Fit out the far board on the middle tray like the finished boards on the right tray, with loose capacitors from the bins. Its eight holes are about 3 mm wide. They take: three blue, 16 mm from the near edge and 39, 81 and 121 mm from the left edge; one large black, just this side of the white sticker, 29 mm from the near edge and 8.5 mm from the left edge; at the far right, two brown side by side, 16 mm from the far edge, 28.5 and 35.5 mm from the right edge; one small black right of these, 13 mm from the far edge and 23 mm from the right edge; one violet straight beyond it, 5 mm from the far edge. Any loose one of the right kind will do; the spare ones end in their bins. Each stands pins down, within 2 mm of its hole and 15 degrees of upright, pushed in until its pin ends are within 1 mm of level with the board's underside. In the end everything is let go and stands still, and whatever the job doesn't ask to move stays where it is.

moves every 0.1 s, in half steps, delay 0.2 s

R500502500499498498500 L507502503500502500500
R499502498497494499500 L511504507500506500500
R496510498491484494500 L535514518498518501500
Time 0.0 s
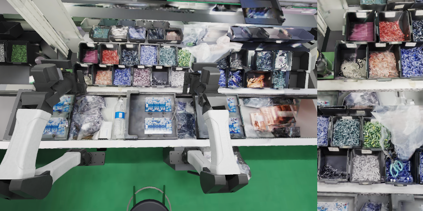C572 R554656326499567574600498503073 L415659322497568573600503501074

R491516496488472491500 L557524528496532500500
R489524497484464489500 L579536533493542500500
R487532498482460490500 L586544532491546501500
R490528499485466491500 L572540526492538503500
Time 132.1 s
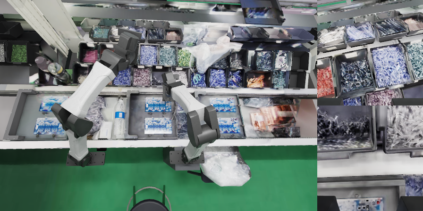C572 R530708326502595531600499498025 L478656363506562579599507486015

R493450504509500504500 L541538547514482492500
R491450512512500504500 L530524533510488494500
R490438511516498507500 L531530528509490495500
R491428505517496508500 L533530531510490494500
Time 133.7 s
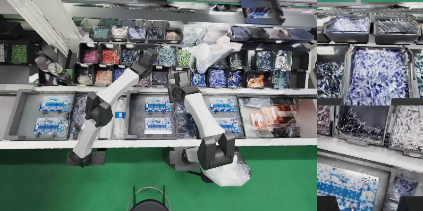C572 R534689320481590540596508527024 L493686378494552585600501506015

R498460485533448512500 L510494505
R495466489529458508500 L510492505
R494470490528464506500 L508490502
R495472491528468506500 L506490501
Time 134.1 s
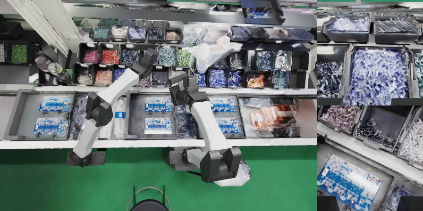C572 R536684318466582545587509549024 L494686379494552585600501506015

R499472491528470506500 L503492501
R497474492525474506500 L501494502
R496474493525476506500
R496476493524476504500
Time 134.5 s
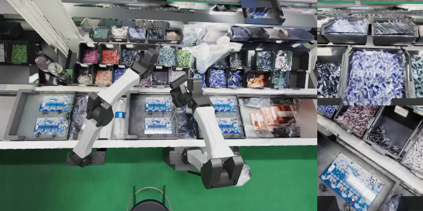C572 R536682317458577548579505561024 L495685379495551586600500506015

R497480495519482505500
R495482496515486505500
R495486496512490504500
R497488495509494504500
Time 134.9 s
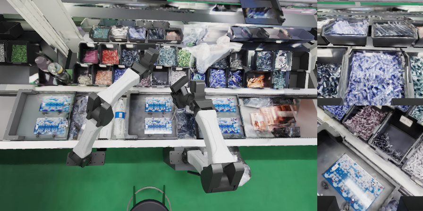C572 R536680316453573550574501568024 L495685379495551586600500506015

R498490497509496504500
R498488497509496504500
R499490498508496502500
R497494499
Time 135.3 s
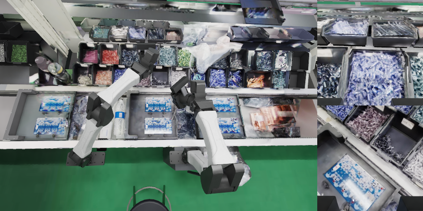C572 R536679316452572550572501569024 L495685379495551586600500506015

hold
hold
hold
hold
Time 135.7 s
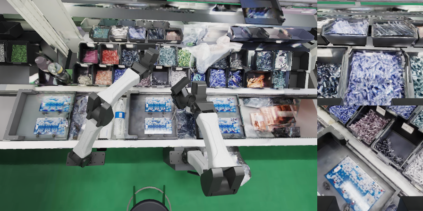C572 R535678316450570551571499570024 L495685379495551586600500506015

hold
L498502501
L498502504
L495506515
L493508523
L493506523
L492504521
L490500522
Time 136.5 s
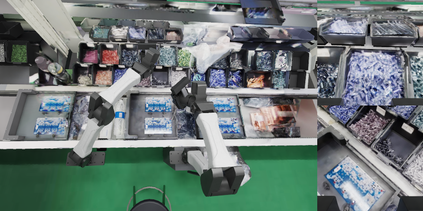C572 R535678316450570551571499570024 L496687380495551586600500506015

L487498525
L485500526
L487500520
L489500516
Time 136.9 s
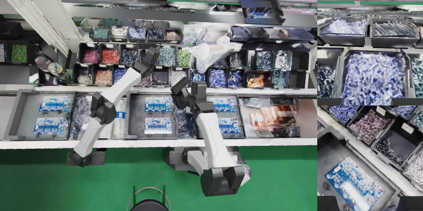C572 R535678316450570551571499570024 L496687383494551586600500507015

L491500515
L493498511
L492498510
L491498508
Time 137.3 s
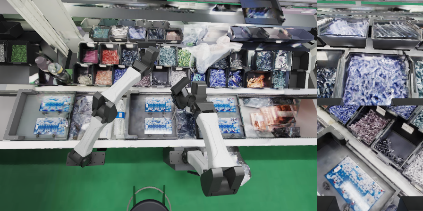C572 R535678316450570551571499570024 L495688384494551586600500507015

L491498508
L491498508
L493498507
L496498505
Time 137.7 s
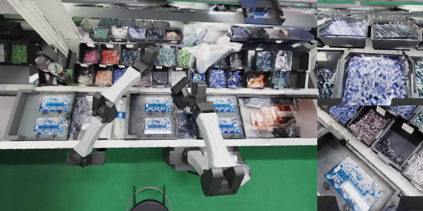C572 R535678316450570551571499570024 L495688385494551586600500507015

hold
hold
hold
hold
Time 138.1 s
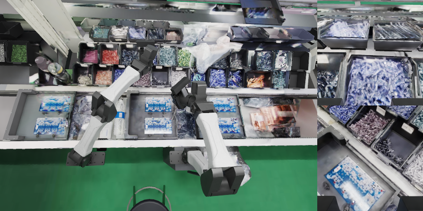C572 R535678316450570551571499570024 L494688385495551586600500506015

hold
L504504500
L504506500500498500500
L504510500
L503514498
L502512499
L499510498
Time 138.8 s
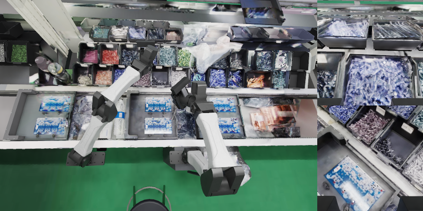C572 R535678316450570552571499570024 L494689386495551586600500506015

L499510498
L499512498
L498512497
L498512497
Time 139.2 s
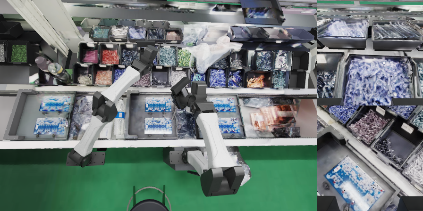C572 R535678316450570552571499570024 L494689386495551586600500506015

L498514497
L495514496
L493514497
L495510496
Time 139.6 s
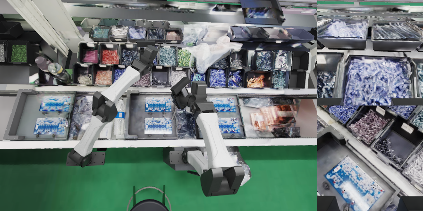C572 R535678316450570552571499570024 L494689386495550586600500506015

L495508496
L495506496
L495504496
L495504496
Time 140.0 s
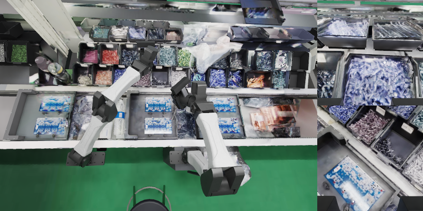C572 R535678316450570552571499570024 L494690386495550586600499507015

L498504497
L498504497
L498502497
L498504497
L500502496
L500502496
L498502497
hold
L499502498500500500485
L500502500500500500485
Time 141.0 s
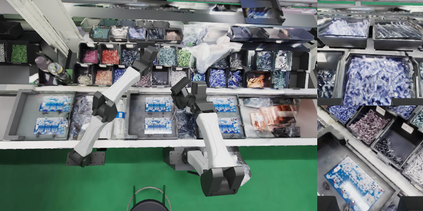C572 R535678316450570552571499570024 L494690386494550586600500507015

L507502500
L510502501
L510502501
L507502500
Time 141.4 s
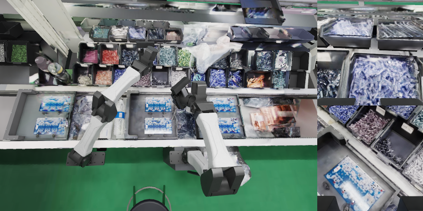C572 R535678316450570552571499570024 L493690386492550586600501509002

L507502500
L507502500
L507502500
L507502500
L507502500
L507502500
L507502500
L507502500
L507502500
L506502501
L507502500
L507502500
R496500505501500502500 L504500500
R493500511503498505500 L504500500
R473500533510492513500 L503494498
R455502549515486521500 L503488498
R459510532506486517500 L503488498
R448518523501482521500 L503470493
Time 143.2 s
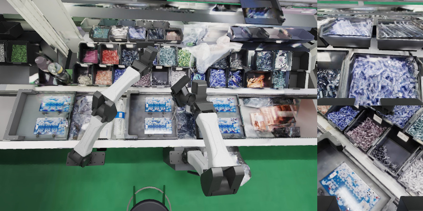C572 R534676321448564557570494571024 L493690386492550586600501509002

R436514533509478525500 L503452489
R444512528506480522500 L504450491
R443516514503476524500 L504422491507500496498
R438514517506474525500 L502390492513498494498
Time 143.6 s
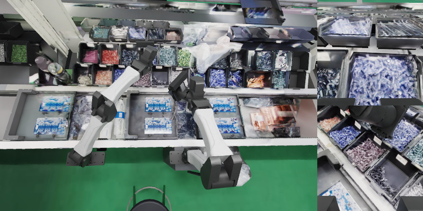C572 R528675330439552560566491575024 L493690385494553585600501507002

R442512512505476523500 L501382497516498492498
R437516504505472523500 L506360501521504489498
R432514504509468525500 L504334507527510486498
R447516498502474518500 L501336509527506486498
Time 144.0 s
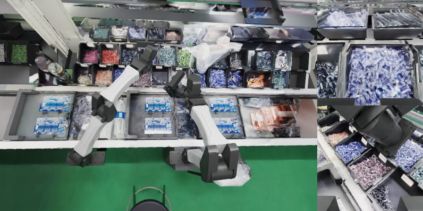C572 R520674335428538558559488580024 L493690382497558581600502503002

R467524485490482511500 L493340511528500488498
R481520484488488507500 L488354515529496489498
R465512493500480512500 L489354516529504489498
R450510498511470517500 L491350515529516489498
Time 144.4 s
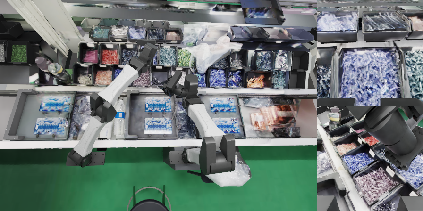C572 R515674337420529553551487585024 L496685380504559581600498496002

R438518487513462520500 L490350511529524489498
R434526473510458520500 L483358511527528490498
R437530459508454516500 L478374506526530493498
R440530452508452514500 L479388504526532493498
